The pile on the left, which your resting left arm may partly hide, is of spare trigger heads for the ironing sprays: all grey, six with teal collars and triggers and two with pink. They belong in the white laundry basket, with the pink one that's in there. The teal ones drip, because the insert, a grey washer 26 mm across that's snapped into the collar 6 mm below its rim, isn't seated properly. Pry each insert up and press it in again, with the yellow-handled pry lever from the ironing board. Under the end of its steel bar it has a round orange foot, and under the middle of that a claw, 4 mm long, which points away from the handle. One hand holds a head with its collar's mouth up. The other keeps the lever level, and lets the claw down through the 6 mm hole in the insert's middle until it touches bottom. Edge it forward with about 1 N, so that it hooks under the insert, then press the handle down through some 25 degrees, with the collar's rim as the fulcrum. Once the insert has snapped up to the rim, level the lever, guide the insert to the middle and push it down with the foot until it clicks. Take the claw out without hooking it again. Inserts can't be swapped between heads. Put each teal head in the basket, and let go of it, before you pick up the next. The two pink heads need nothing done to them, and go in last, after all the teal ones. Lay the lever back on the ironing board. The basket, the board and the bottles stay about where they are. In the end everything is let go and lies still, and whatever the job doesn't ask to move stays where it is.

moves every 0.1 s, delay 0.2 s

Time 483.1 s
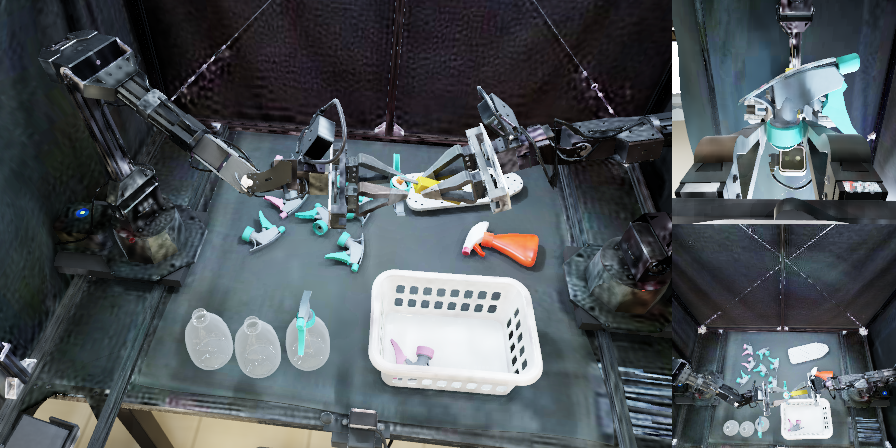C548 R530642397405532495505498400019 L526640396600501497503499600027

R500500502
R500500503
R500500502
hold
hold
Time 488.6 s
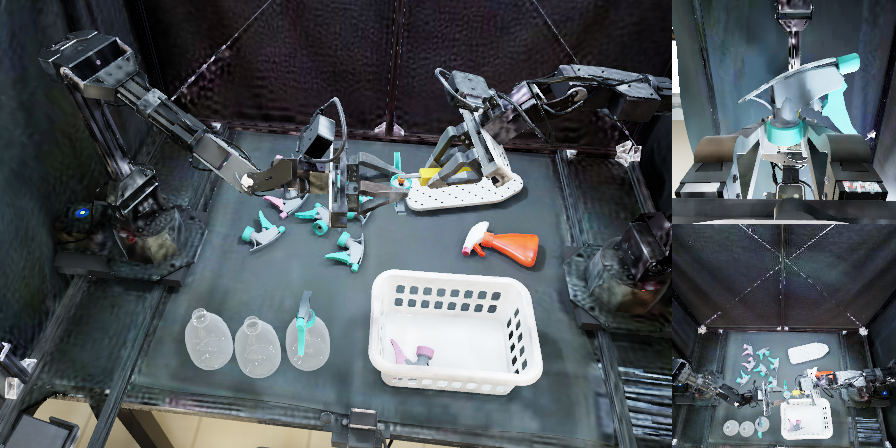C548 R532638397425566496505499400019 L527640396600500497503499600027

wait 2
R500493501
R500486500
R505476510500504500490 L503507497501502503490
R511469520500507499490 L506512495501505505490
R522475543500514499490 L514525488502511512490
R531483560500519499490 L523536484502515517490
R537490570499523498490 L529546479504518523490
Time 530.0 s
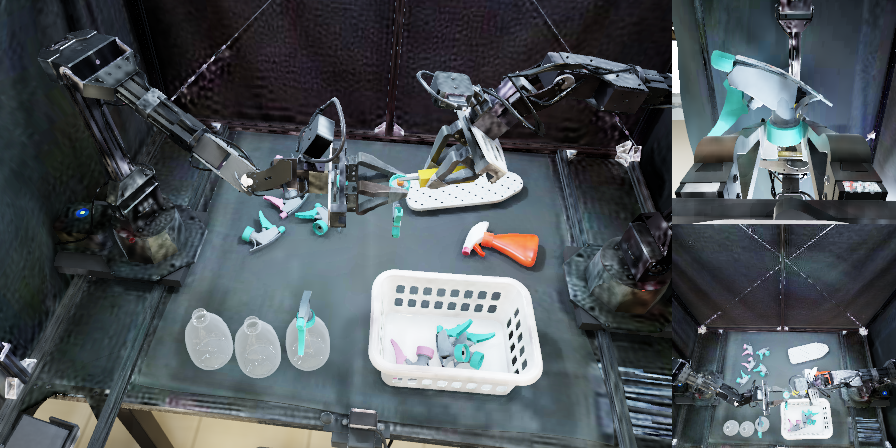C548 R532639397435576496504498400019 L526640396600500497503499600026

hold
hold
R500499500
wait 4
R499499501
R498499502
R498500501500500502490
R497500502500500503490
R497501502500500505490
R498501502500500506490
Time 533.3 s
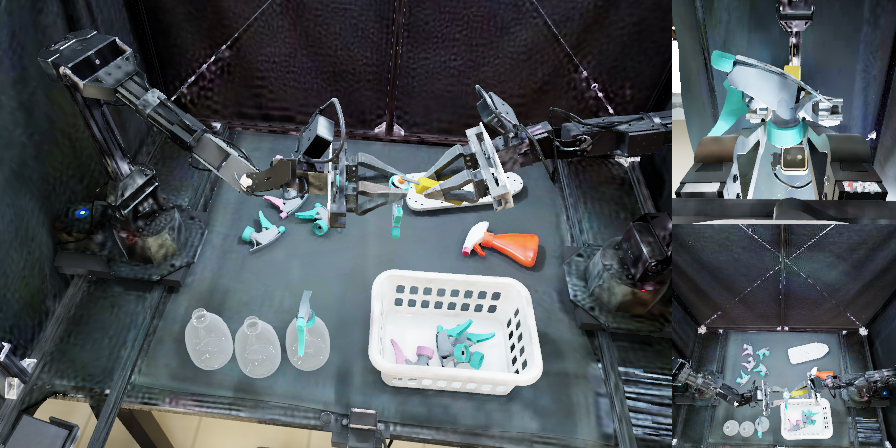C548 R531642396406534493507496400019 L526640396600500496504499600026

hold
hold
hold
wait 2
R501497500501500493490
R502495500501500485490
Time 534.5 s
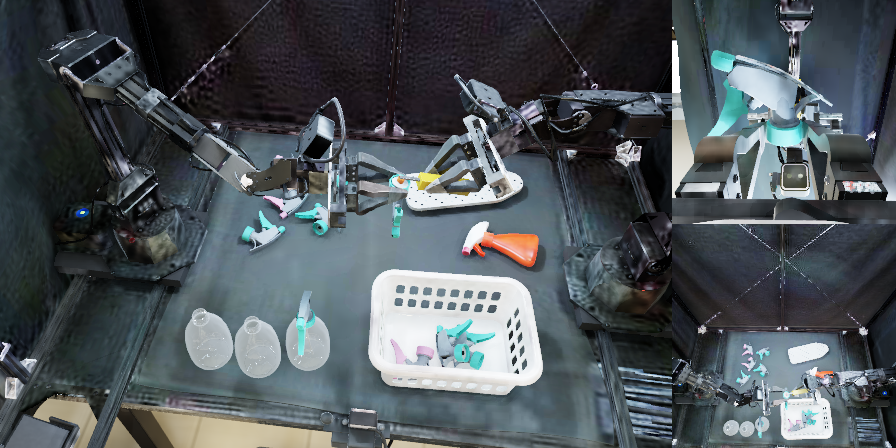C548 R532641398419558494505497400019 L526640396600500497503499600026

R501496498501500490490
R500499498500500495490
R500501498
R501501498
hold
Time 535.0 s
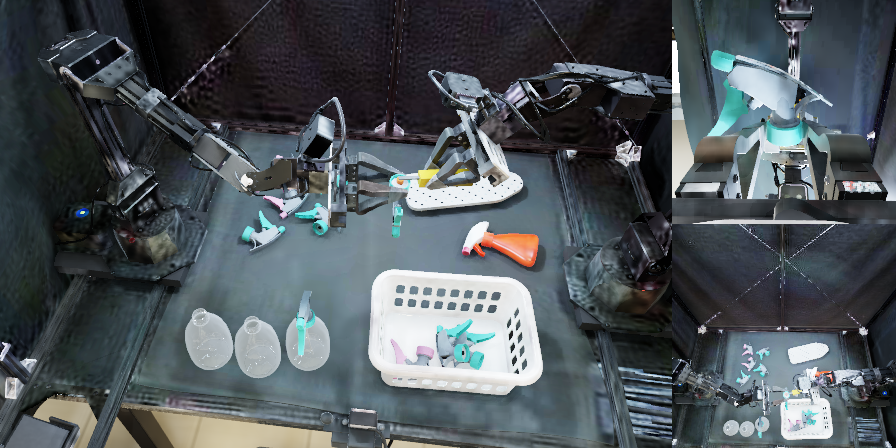C548 R532640398428570495504497400019 L526640396600500497503499600026

R501501498
R501501498
R501501498
R501501498
R501501498
R501501499
R501501499
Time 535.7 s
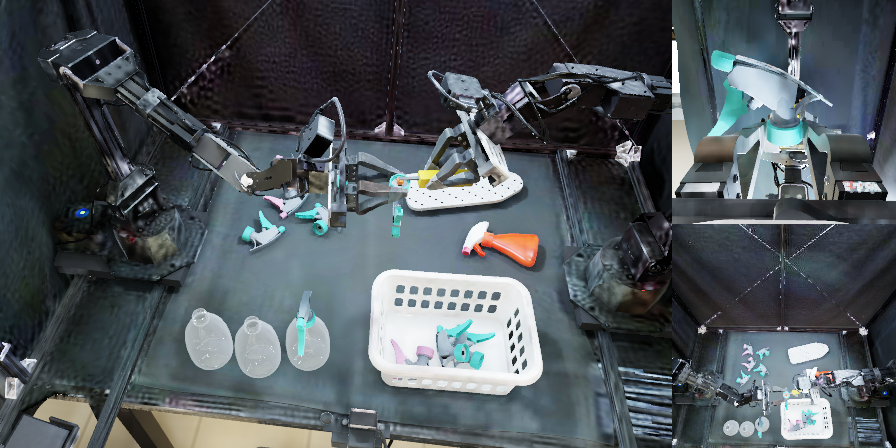C548 R532640397429570495504497400019 L526640396600500497503499600026

R501501498
hold
R501501499
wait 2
R501499499
R501498499501499501490
R502498499
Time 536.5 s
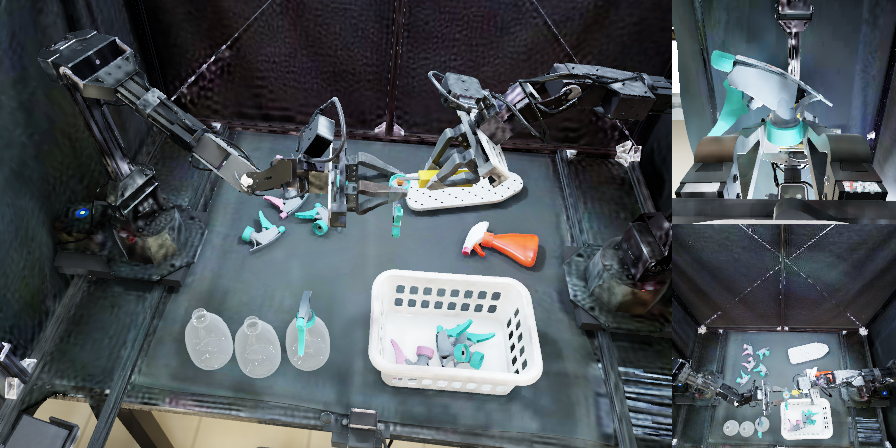C548 R532640397429570495504497400019 L526640396600500497503499600026

R502497499
R501495499
R501494499
R499491500500500502490
R498488500500500503490
R498488499500499503490
R498489500
R498489500
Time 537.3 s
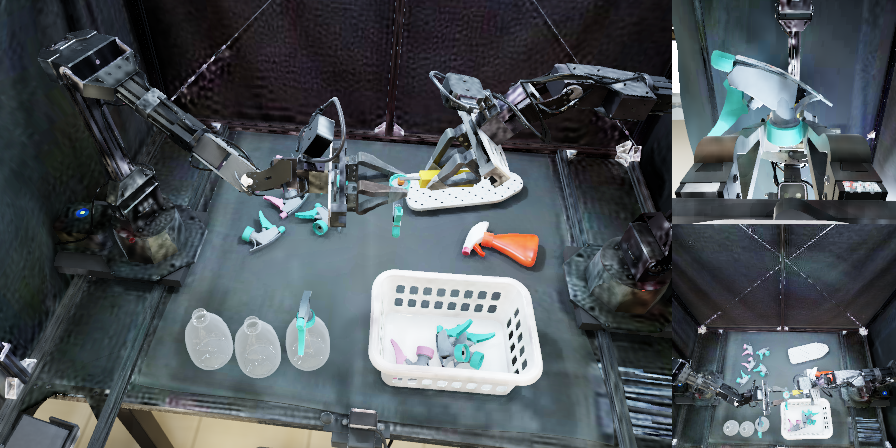C548 R532640397428570495504497400019 L526640396600500497503499600026

R498489499
R498489500
R498490500
R499492501
R499494501
R499496501
R500497501
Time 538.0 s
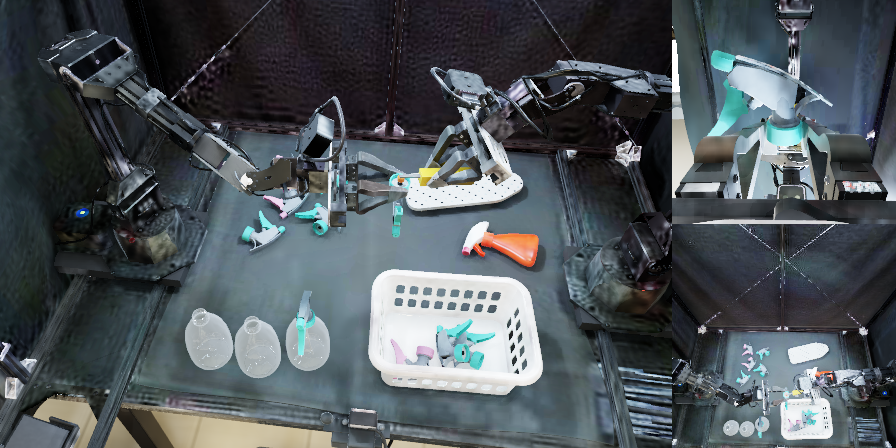C548 R532638397428569495505497400019 L526640396600500497503499600026

hold
hold
hold
hold
hold
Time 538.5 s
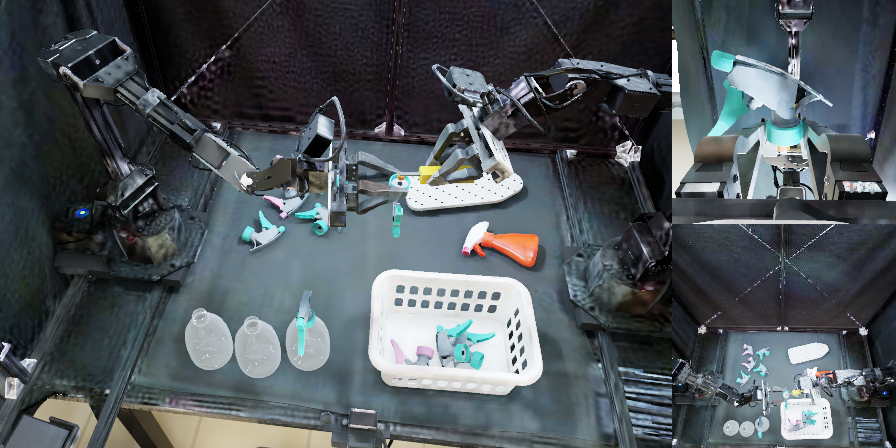C548 R532637397427568495505497400019 L526640396600500497503499600026

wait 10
R500494500
R500486500
R505476510500503499490 L502504498499502503490
R509469519500506499490 L503509496498505506490
R520477543500514498490 L508522492496512514490
R529487560501519497490 L512531491494516519490
R535494571501524497490 L516540488494518527490
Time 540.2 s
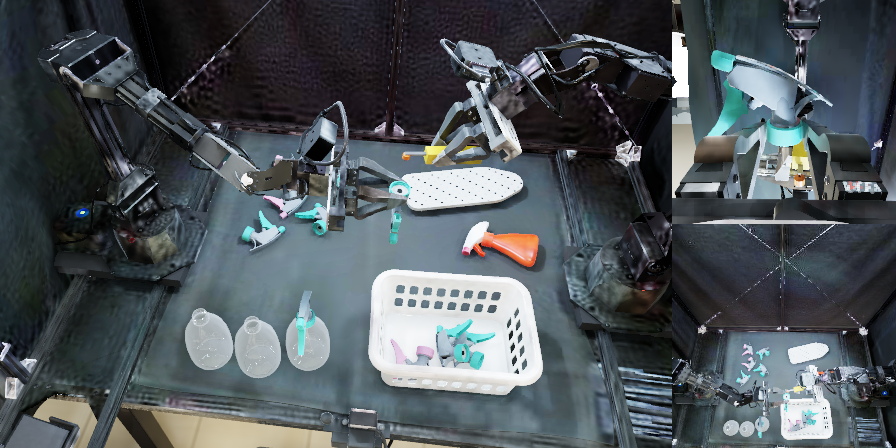C548 R535627402427568499499498400019 L527644393599508489511502599026

R536496572500525497490 L518547485496518533490
R534499565500523496490 L517548484498516535490
R521503540500515496490 L512531491500509524490
R519502536499514497490 L512533492503508526490
R514501528499511498490 L515538489506508531490
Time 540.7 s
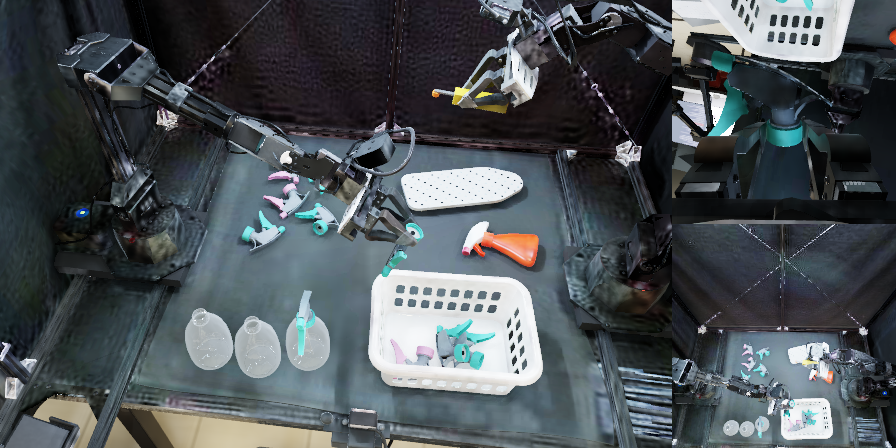C548 R548624429432570522469500405019 L532661386583544465530519594026

R514499529499511499490 L517547487509507537490
R508501516499506499490 L518549488514502537490
R503502506499503499490 L517551488518499535490
R501502502 L516555488520496529490
R500502501 L514562484521494524490
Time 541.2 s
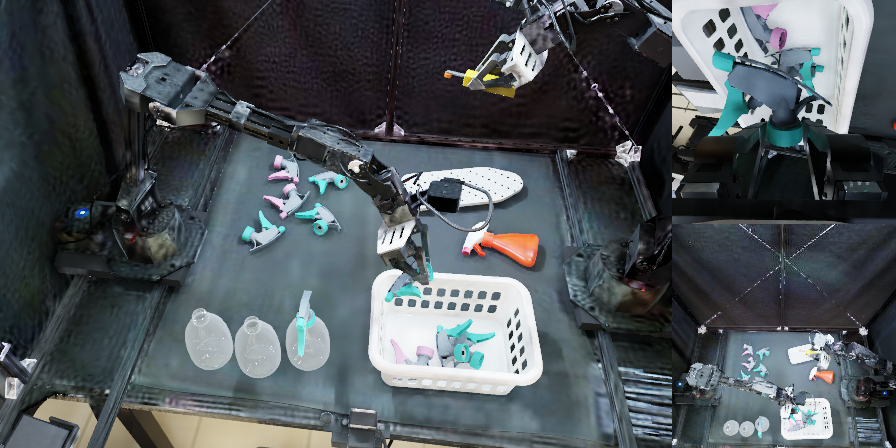C548 R553623439437571530457500410019 L539684381542586471524521595026

R500502501 L512560489517493515490
R500502501 L510558493513494509490
R499502501 L509540497507496503490
R499502501 L508525499504497501490
R499502501 L506510499
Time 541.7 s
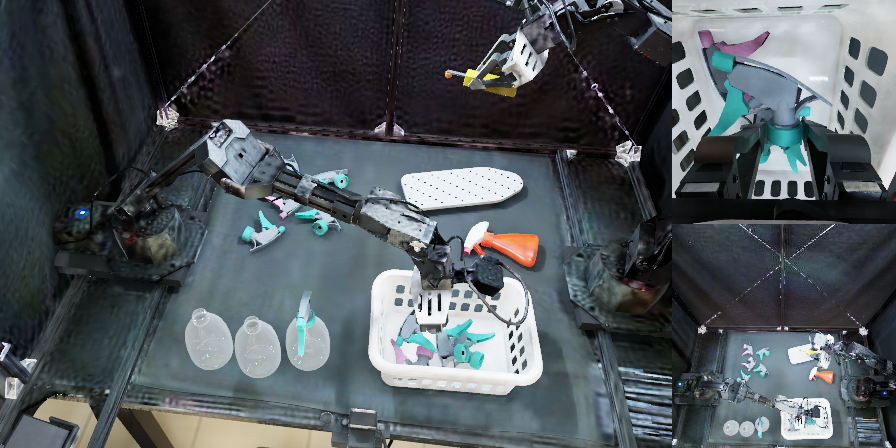C548 R554623439437572530456500410019 L543712377519598496512502599026

L504503498
L503496498
L503494498
L503494497
L503494497
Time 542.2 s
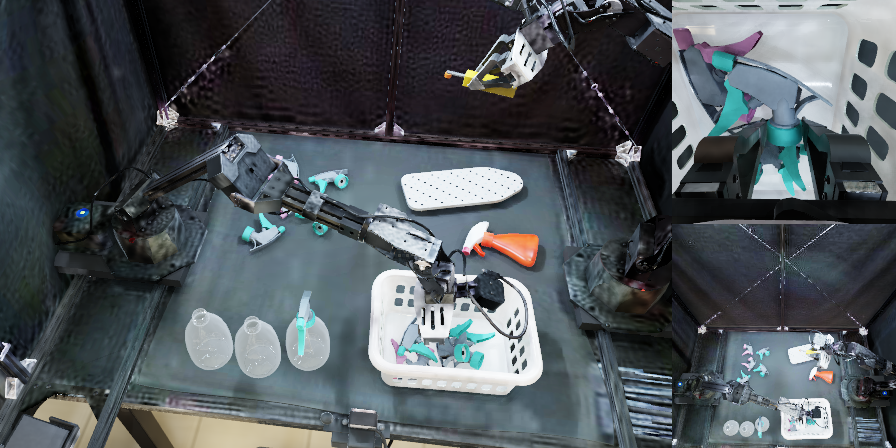C548 R553624439437572530456500410019 L544716377519598498510500599026

L502495498
L501496498
L501497499
L501497499
L501497499
L500498500
L500498501
L500498501
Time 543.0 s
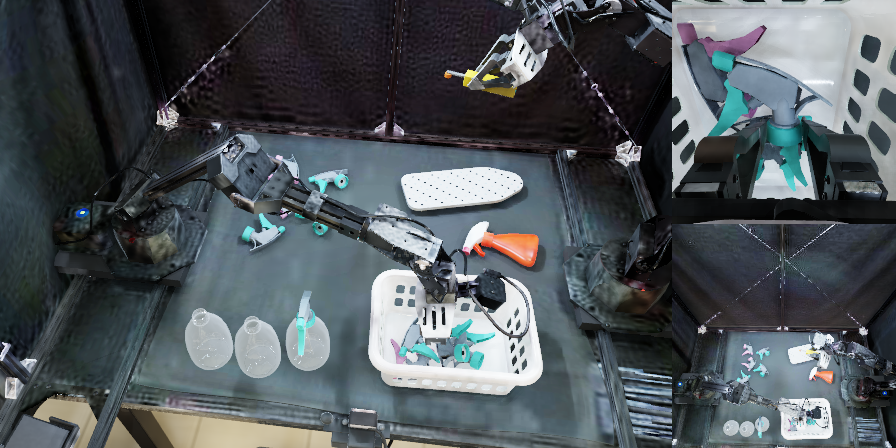C548 R553624439438572530456500410019 L544716377520598497510501599026

L500498501
hold
hold
hold
L500499500500500500518
L500498500500500499518
L500498500500500499515
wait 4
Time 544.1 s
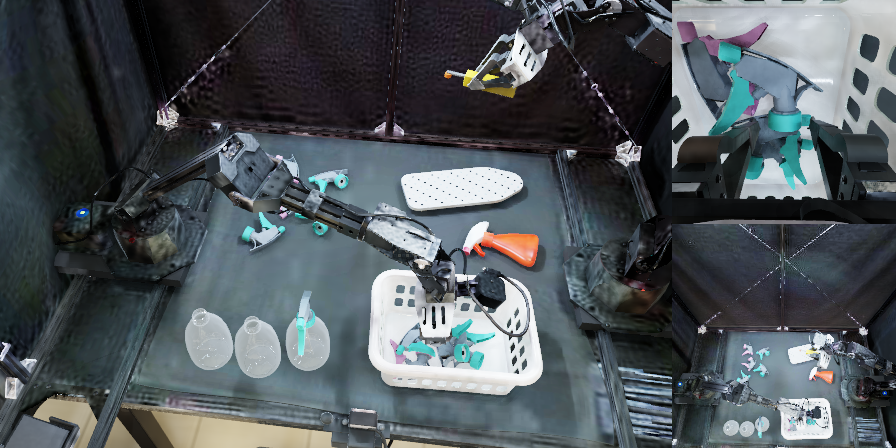C548 R553624439438572531456500410019 L544715377520598497510500599042

L499492500501502501500
L498483499501504501500
L496459501502510500500
L495438501503516499500
L487435512504526501500
L479442522506535504500
L472467535506540507500
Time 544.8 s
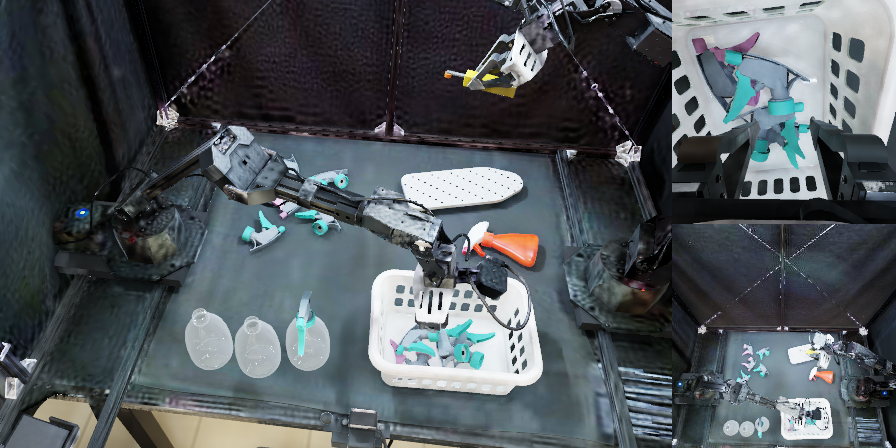C548 R553624439438572531456500410019 L541699378518598499529496595042

L469491548506540510500
L467508556504540511500
L467513557502539510500
L465514555499539509500
L464514553498539508500
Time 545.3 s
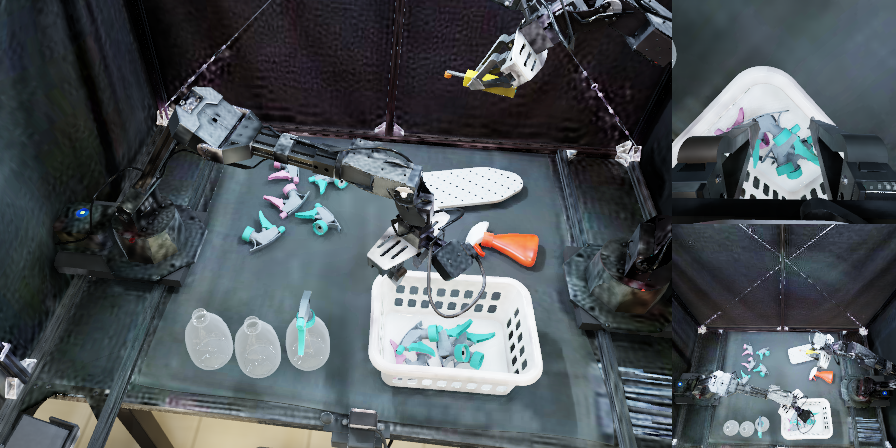C548 R553624439438572531456500410019 L529691393507600500579495561042

L464515554496538506500
L464515554495537505500
L463516554493536504500
L462517554493535504500
L461520554492533503500
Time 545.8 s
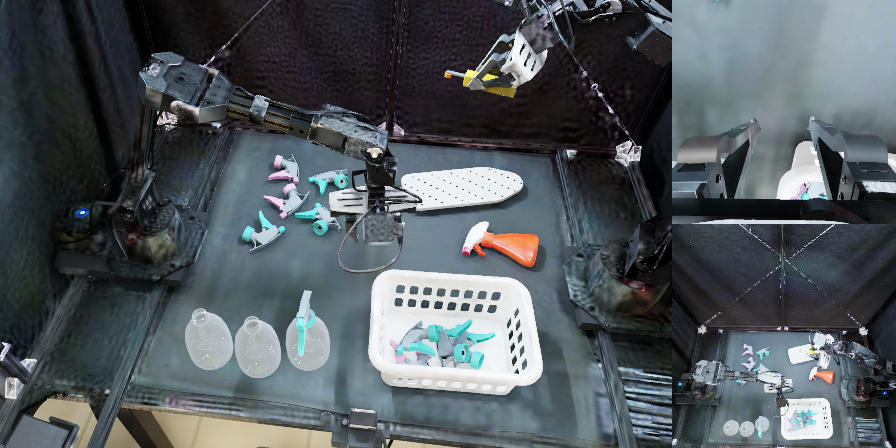C548 R553624439438572531456500410019 L514695416498600496600502500042

L460522554491531502500
L461530550490527503500
L463537547490522505500
L471535533492514506500
L479530521493508506500
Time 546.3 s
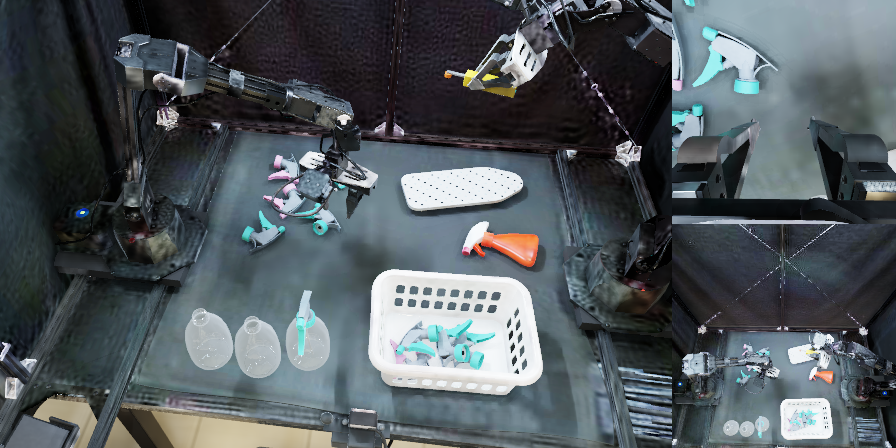C548 R553624439438572531456500410019 L499701439493599488586500449042

L486524509495503506500
L490518503497501506500
L493515501498499505500
L493513500498499505500
L493513500498500505500
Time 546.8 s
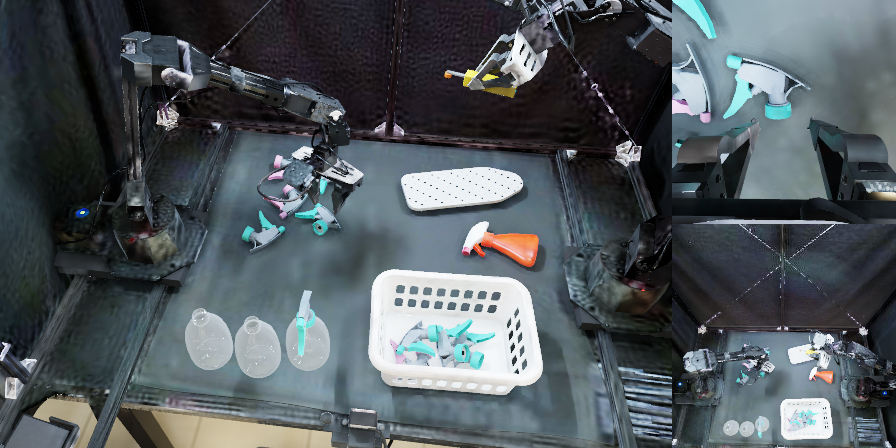C548 R553624439438572531456500410019 L494707446490598485580499440042

L493513500497500505500
L495510500498499504500
L497505500
L498503500
hold
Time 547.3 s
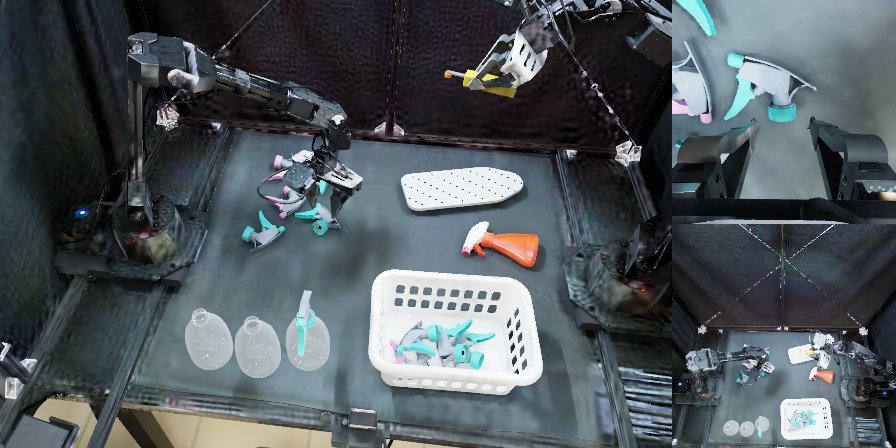C548 R553624439438572531456500410019 L493710446486598483580501440042

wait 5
L500504500
L500508499
L498518497500499500500
L497526495500498499500
L496526494
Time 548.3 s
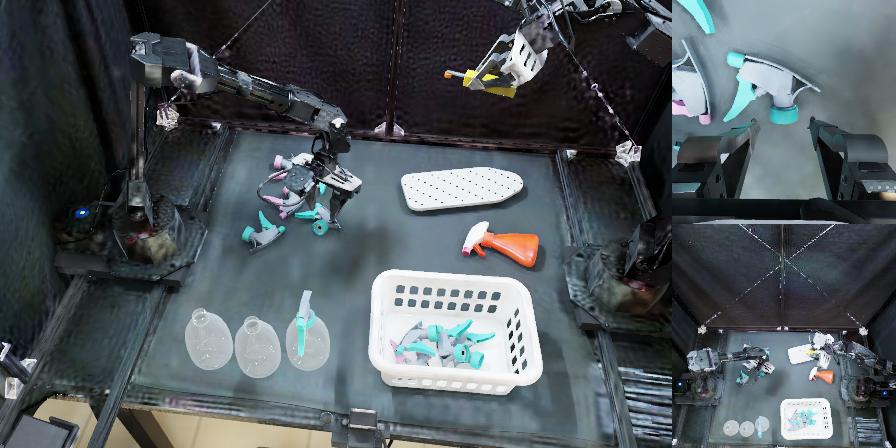C548 R553624439438572531456500410019 L492712446486597483580501441042

L497521495
L499513496
L500508496
L500505496
L500502496
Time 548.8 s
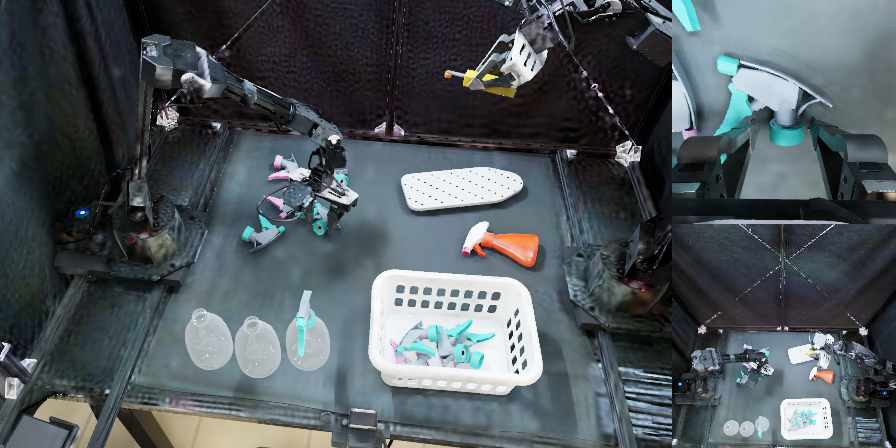C548 R553624439438572531456500410019 L491721445487598482582501443042

L500501497
L501500497
L501500497
L501500497
L501500497
L500500497
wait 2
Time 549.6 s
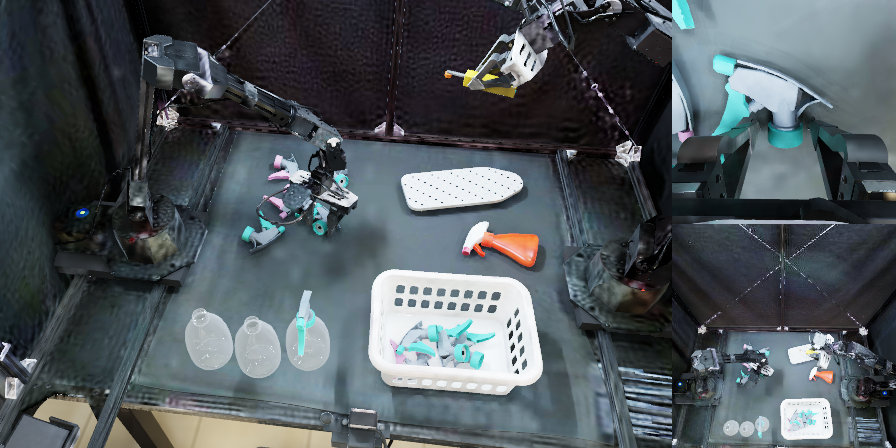C548 R553624439438572531456500410019 L491722445487598482582501442042

hold
hold
L500499500500500500460
L501499500500500500460
L501499501500500500471
L501499501500500500474
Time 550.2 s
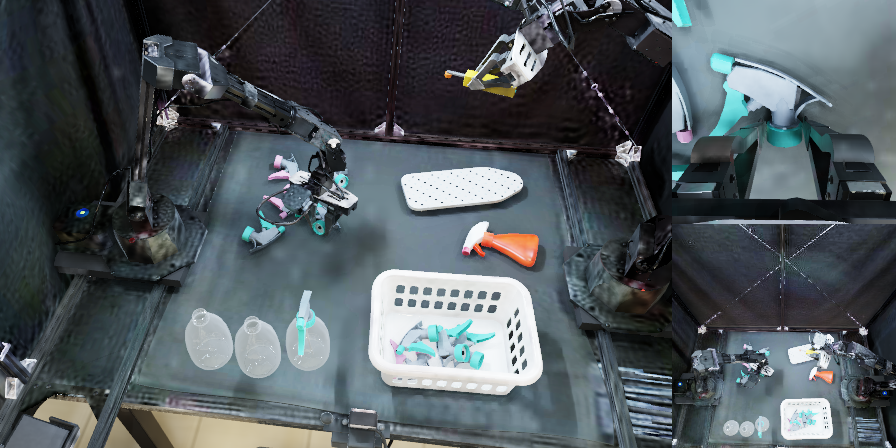C548 R553624439438572531456500410019 L491722444487598482582501442026

L500500500500500500474
L501500501500500500474
L501497501
L502495502
L504483504
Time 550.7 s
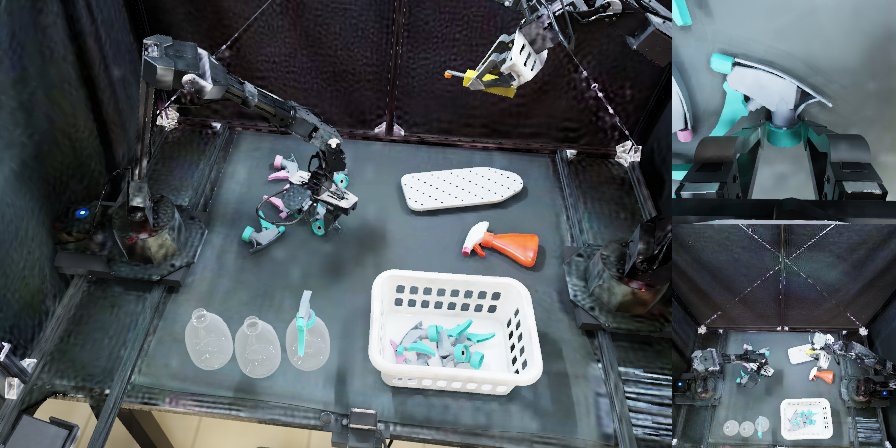C548 R553624439438572531456500410019 L490722444486597482582501442026

L507471506
L513450502501492491490
L519434498502484484490
L524434488500475474490
L524443478497469469490
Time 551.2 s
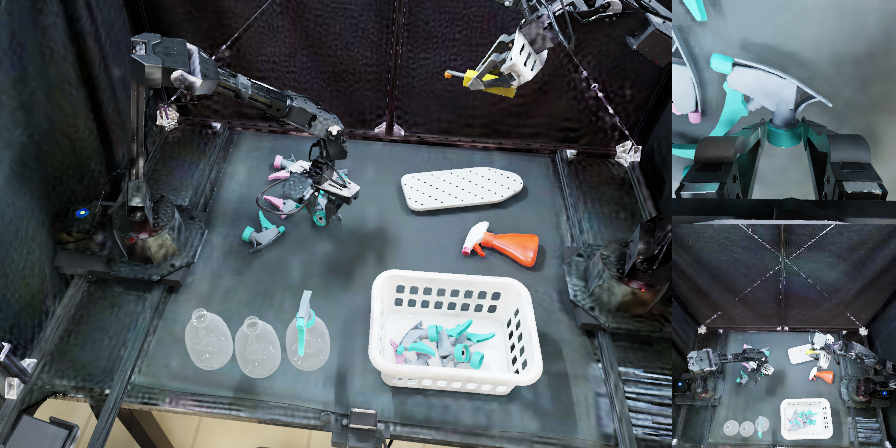C548 R553624439438572531456500410019 L493708444494598482586496448026

L524452470493466467490
L524455467489466467490
L524456466484467469490
L524456466480467470490
R497501494500497500490 L524455466475469472490
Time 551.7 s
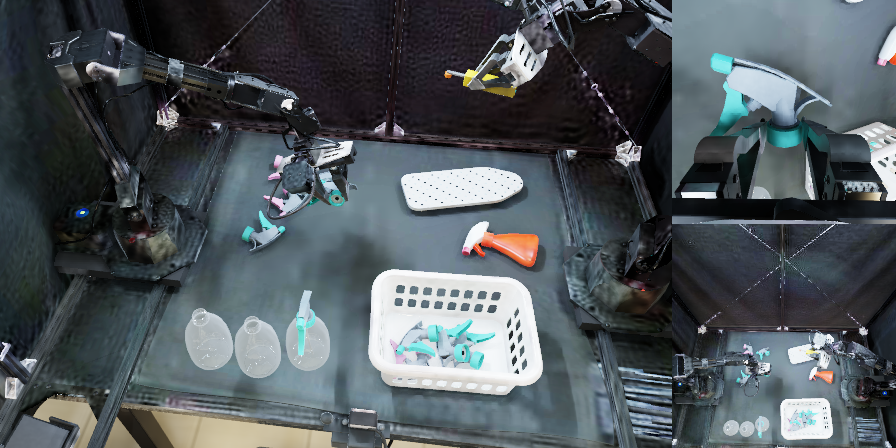C548 R553624439438572531456500410019 L503686432547586482587451497026

R493502488500495499490 L524454466473471472490
R483505471500488498490 L524455467469472475490
R474509456501481498490 L523454467467474476490
R467510441501475498490 L523455468464476478490
R464511434500473497490 L523454469462478478490
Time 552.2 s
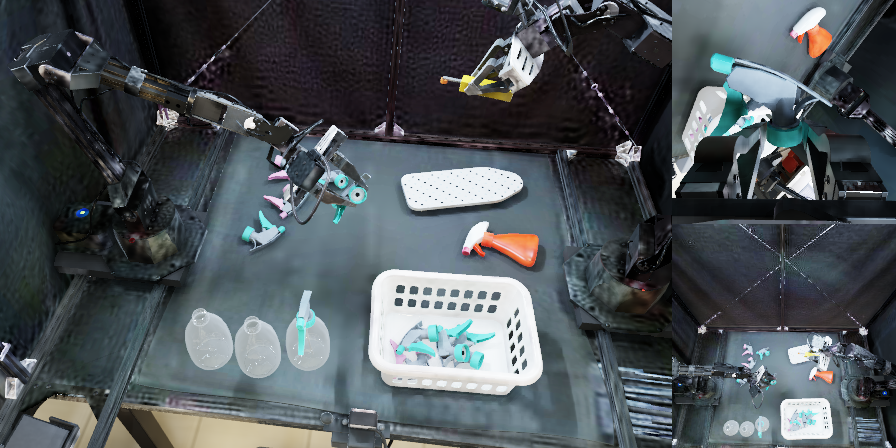C548 R549625432436573524466501406019 L513667416583552481553436556026

R464512433500474497490 L523454469461480479490
R465510435500476498490 L523455468461482480490
R475511448500484499490 L522456470463484481490
R485512460500490499490 L521459473465485482490
R492511474500495500490 L516468481474488487490
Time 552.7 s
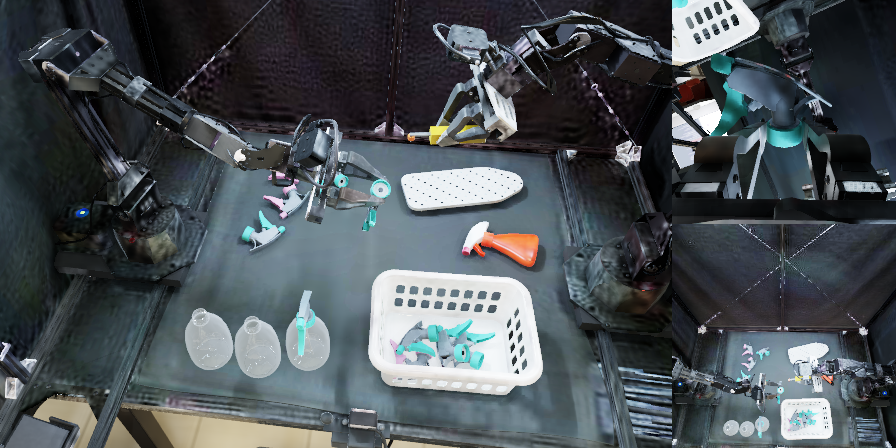C548 R536630408434575503498502400019 L521650403597519487519469593026

R497513483 L512476488483492490490
R499512491 L507486495491495494490
R501511493 L505492499497498496490
R502508495 L503493500
R502505496 L503494500
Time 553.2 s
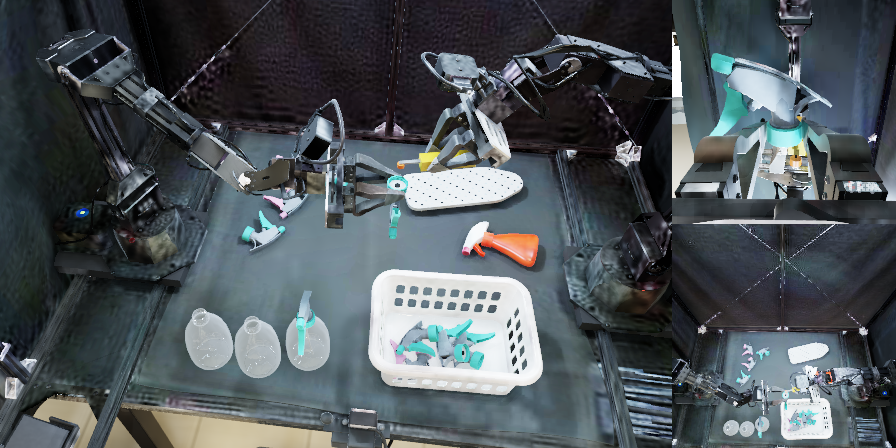C548 R532634400434575499504502400019 L525641396600502497503499600026

R502503496 L503494500
R502503496 L503495500
R502502496 L502496501
R502502496 L501497500
R502503497 L501498500
